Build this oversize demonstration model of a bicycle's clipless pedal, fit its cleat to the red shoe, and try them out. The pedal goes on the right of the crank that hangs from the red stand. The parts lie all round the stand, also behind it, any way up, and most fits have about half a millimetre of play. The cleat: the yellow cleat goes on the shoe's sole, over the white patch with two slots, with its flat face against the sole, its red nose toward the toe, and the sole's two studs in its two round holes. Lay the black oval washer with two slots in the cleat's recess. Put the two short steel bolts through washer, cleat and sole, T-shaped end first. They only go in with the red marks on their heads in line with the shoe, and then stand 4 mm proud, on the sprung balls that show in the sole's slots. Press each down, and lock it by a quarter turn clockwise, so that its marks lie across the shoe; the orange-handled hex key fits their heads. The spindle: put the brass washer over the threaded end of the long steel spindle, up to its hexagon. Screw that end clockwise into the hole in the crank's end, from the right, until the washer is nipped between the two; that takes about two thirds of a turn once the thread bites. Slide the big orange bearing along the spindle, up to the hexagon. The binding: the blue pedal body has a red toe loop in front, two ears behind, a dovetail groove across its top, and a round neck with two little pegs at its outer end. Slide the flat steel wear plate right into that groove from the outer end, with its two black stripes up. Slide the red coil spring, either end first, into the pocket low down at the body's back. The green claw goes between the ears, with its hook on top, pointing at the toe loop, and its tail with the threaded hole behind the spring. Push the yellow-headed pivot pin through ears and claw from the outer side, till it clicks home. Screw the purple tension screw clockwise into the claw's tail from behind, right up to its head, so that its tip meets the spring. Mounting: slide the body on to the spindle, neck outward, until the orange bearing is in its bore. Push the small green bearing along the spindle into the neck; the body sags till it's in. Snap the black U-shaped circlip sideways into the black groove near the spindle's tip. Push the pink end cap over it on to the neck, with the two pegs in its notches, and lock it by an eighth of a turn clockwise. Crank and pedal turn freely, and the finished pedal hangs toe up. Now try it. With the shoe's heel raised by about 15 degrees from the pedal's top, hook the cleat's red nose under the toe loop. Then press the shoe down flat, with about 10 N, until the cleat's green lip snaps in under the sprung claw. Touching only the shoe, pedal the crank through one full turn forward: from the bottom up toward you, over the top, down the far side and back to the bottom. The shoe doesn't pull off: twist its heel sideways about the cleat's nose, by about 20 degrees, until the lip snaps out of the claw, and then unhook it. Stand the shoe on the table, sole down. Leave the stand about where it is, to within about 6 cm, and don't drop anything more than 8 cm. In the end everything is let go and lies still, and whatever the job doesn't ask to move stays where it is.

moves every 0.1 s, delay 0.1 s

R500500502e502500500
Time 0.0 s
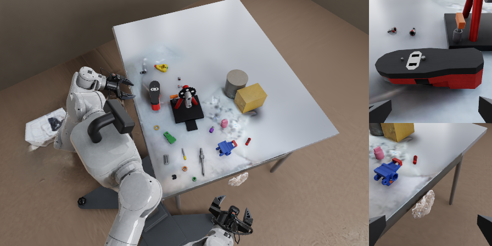C560 R545741300542558570586499449089e444710231 L424773461578559519524499403090e360755374

R501500507501498501500e507501499
R501499516503495501500e514503497
R501498524504492502500e521504496
R500496531505490502500e528505496
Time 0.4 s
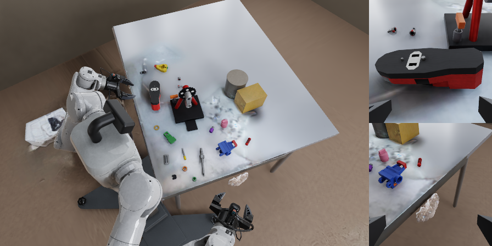C560 R545741304538557573588501453089e447711231 L424773461578559519524499403090e360755374

R499495537505488503500e534505496
R498495542506486504500e540504498
R496494546505485504500e545502500
R493492548504483504500e549500502
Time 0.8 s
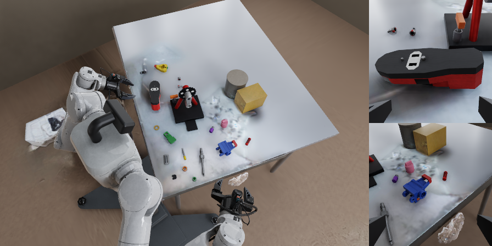C560 R544739319522552583595509470089e462712230 L424773461578559519524499403090e360755374

R489491550503481504500e553497506
R487491551502481504500e556492510
R483491550500481505500e557487514
R480491547498480504500e557482519
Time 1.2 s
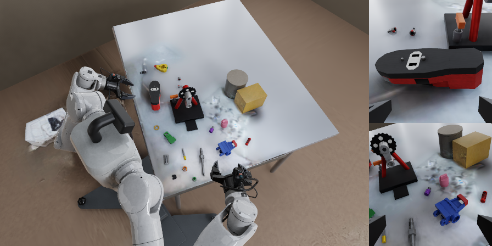C560 R539735340496549587599516496089e483710233 L424773461578559519524499403090e360755374

R479491544496480503500e556477524
R479493541493481503500e553471529
R478494537491482502500e549465533
R479496532489483500500e543461536
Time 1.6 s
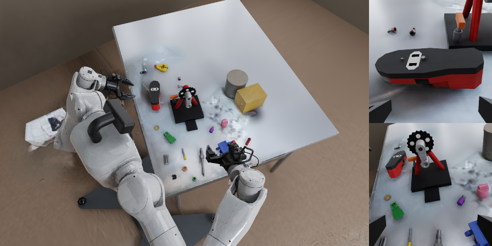C560 R530731357470554579595522521089e505700243 L424773461578559519524499403090e360755374

R480497528488484499500e536457539
R485498522486486498500e528451541
R488499518485489496500e521450543
R492499515485491494500e512449543
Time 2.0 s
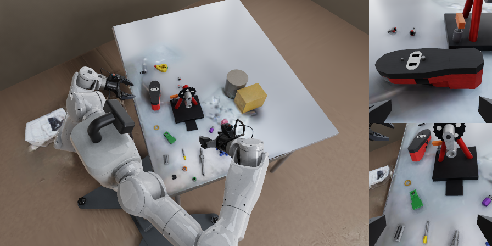C560 R522730368455566560589526537089e518682259 L424773461578559519524499403090e360755374

R495498512484492494500e505449543
R499498509484495493500e498451543
R503496507485497491500e491454540
R506495505486498490500e486457538
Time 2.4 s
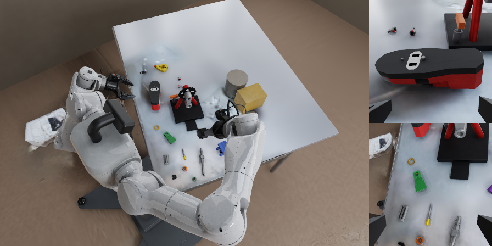C560 R520729373457581540588527540089e520663276 L424773461578559519524499403090e360755374

R508493504487499490500e482460536
R509492503488501490500e479464533
R510491502490502490500e477469530
R510491501491502490500e477474526
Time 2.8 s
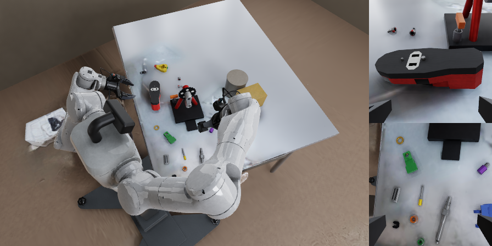C560 R523726374469592524591521536089e513647290 L424773461578559519524499403090e360755374

R510490501492502491500e478479523
R508490501494502493500e481483520
R507492501496501494500e484487515
R506494501497501495500e488491511
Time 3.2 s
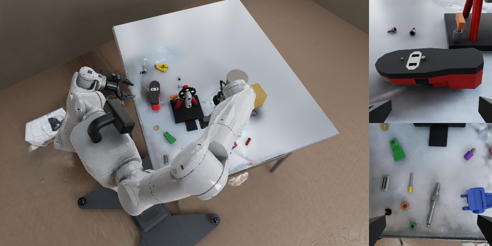C560 R526722375480597516594514532089e505639298 L424773461578559519524499403090e360755374

R503496501498501497500e493495507
R501498500e497498503
hold
hold
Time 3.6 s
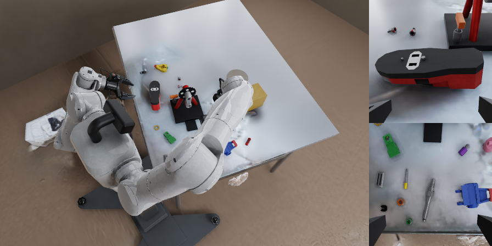C560 R527721375483598514594512531089e502637301 L424773461578559519524499403090e360754375

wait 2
L501498505499501501500
L502496511499502501500
L503494513499503501500e482488522
L505494512499503502500e478483523
L503498510498503504500
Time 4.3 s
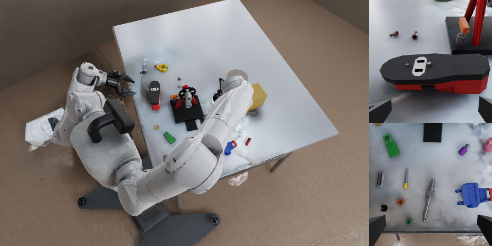C560 R527721375483598514594512531089e502637301 L425771465579559517522498402090e357753380

L504497511498503503500
L506495512498503502500e485483527
L507494513498503502500e483479527
L503497511498504504500
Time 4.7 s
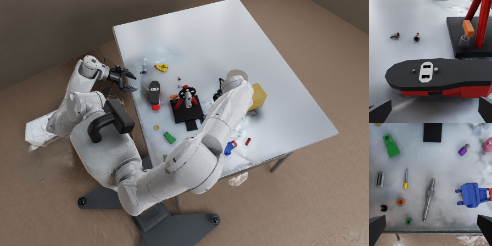C560 R527721375483598514594512531089e502637301 L428769470577563511518496402090e351747391

L504497511498503503500
L507496510498503503500
L510495509498503503500e492479526
L511494510498503503500e491476527
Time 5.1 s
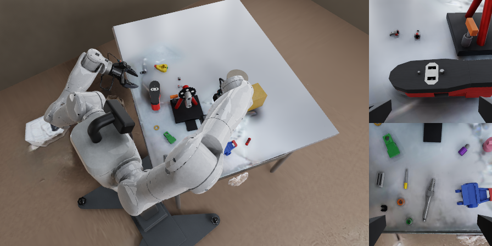C560 R527721375483598514594512531089e502637301 L430767475575566506514493401090e349741401

L507498509497503505500
L508497509497503504500
L510495509497503503500
L511495510498503503500e501479526
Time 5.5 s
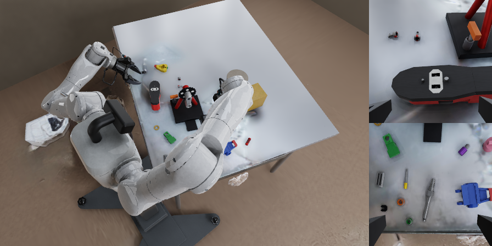C560 R527721375483598514594512531089e502637301 L433766478571570500511490401090e347734411

L508496508499502503500e498480519
L507498505498502504500
L510497504497502504500
L512494506498502504500
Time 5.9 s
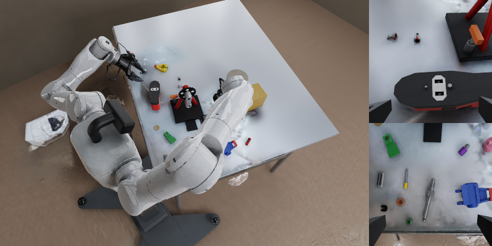C560 R527721375483598514594512531089e502637301 L437764481568573496508487401090e348727419

L512494506499502504500
L513494506499502504500e506477521
L513494507498502504500e506473522
L510496506498502506500
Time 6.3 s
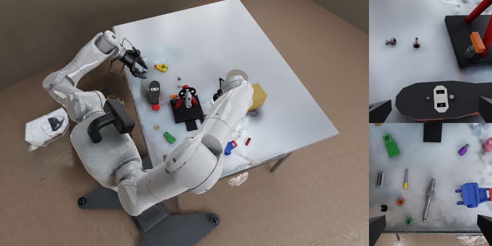C560 R527721375483598514594512531089e502637301 L442761484565576492506485401090e351720428

L508498505499501504500
L521484509499502507500
L534472513498502512500
L534456517503499512500
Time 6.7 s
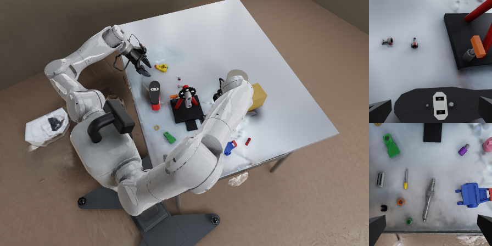C560 R527721375483598514594512531089e502637301 L450758486557581487506480402090e356708436

L523452517506495512500
L510451509505492511500
L497451505505489511500
L485451497504490511500
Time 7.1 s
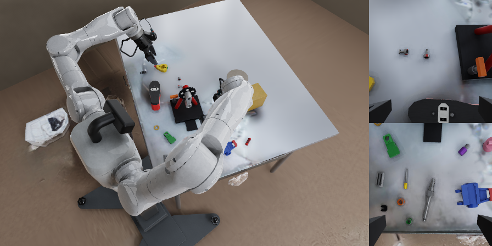C560 R527721375483598514594512531089e502637301 L457740490544590495518486403090e367680443

L467449493503490515500e514406461
L463452490503492515500
L465461484501494514500
L474473485499496510500
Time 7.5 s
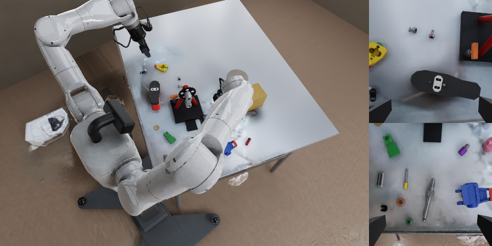C560 R527721375483598514594512531089e502637301 L446722485527596500531491405090e372651431

L482481491500497507500e517470474
L491492496500498504500e512483485
L496497500
hold
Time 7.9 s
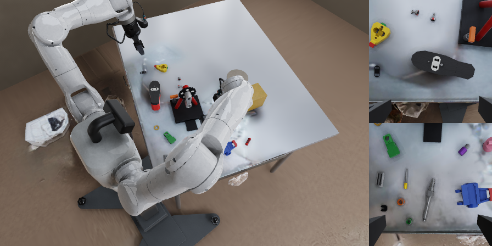C560 R527721375483598514594512531089e502637301 L441716481519598500535493407090e377640422

hold
hold
L500503502501500498492
L501505503502500495492
L503508504504500490500e483503493
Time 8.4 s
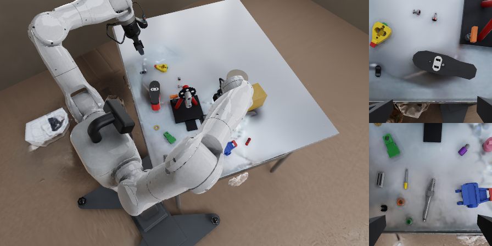C560 R527721375483598514594512531089e502637301 L440717482520598501535494407085e376641422

L504509505506500486500e478504490
L499506503504499491500
L502506503503500490500
L505509506506500487500e482507493
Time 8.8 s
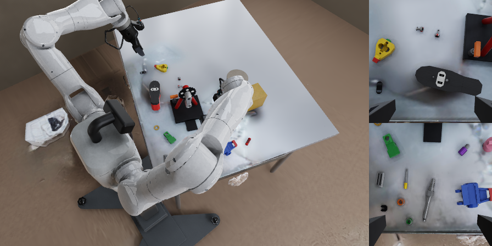C560 R527721375483598514594512531089e502637301 L441720484534594508535495406082e369643420

L503509504504499489500e487504493
L500508504504499490500
L503509506506499487500
L503508503504499489500
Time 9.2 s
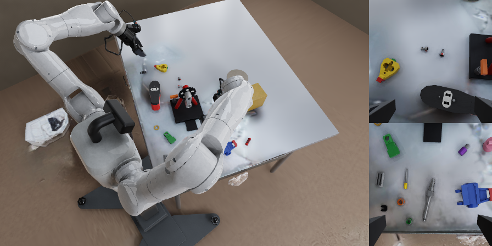C560 R527721375483598514594512531089e502637301 L443724487549586515535497406082e362647418

L503507503503498488500
L504508506505497486500
L502508503503497489500
L503507503503496489500
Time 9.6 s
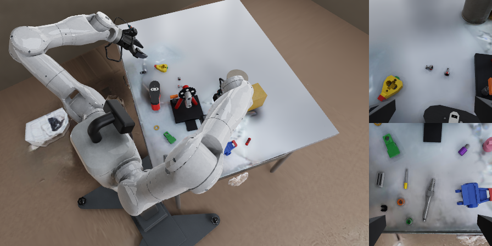C560 R527721375483598514594512531089e502637301 L443728490562575523537497407082e355652417

L504508507504494486500
L503508503502496490500
L503508503502496490500
L504509506504495486500
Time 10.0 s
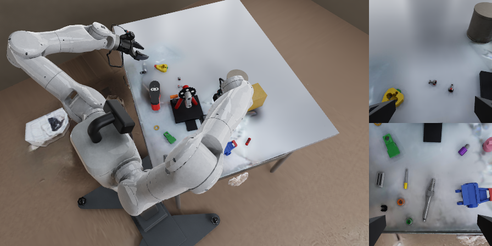C560 R527721375483598514594512531089e502637301 L444731492572563531543495410082e350657416

L502510502502496490500
L502509503502495490500
L504508506504494486500
L502510502501496491500
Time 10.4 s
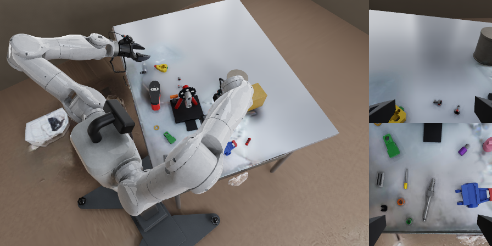C560 R527721375483598514594512531089e502637301 L445734495579547540548493413082e348661417

L503510502500494491500
L504508507501491486500
L503510501499495491500
L503509502499494491500
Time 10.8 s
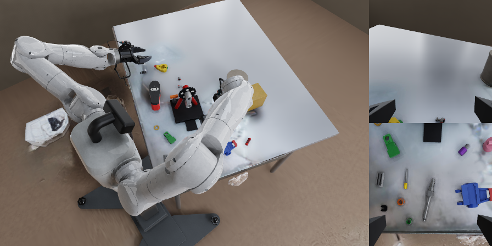C560 R527721375483598514594512531089e502637301 L446738497581534548555486418082e347667421

L503508507500490487500
L503511501499494492500
L504509502499495491500
L503508507500491487500
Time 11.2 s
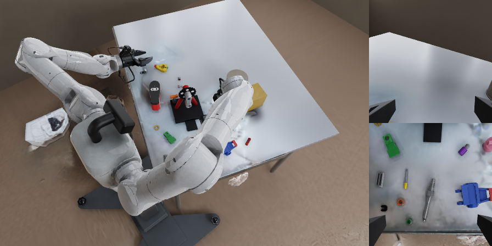C560 R527721375483598514594512531089e502637301 L447741499579523557561478424082e348672425

L503510503498494492500
L504510502498494491500
L503509507500490487500
L504511502499494492500
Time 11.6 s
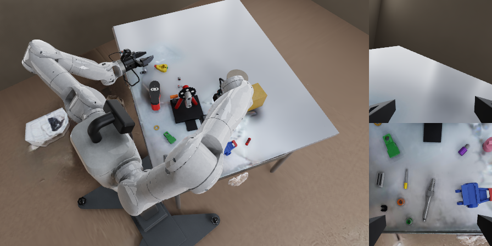C560 R527721375483598514594512531089e502637301 L447743502575510566565468431082e350679430

L504510502497494492500
L501508507497490487500
L504514505494489486500
L505514506493489487500
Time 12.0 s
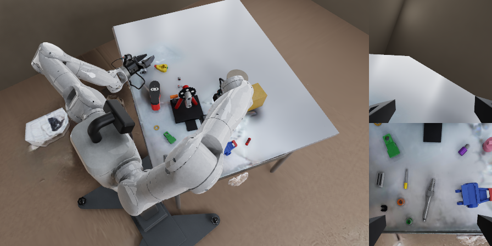C560 R527721375483598514594512531089e502637301 L447747504566502575568455441082e353687435

L506512506493490487500
L506509507491492488500
L507497507496494490500
L508490503504496494500e494528493
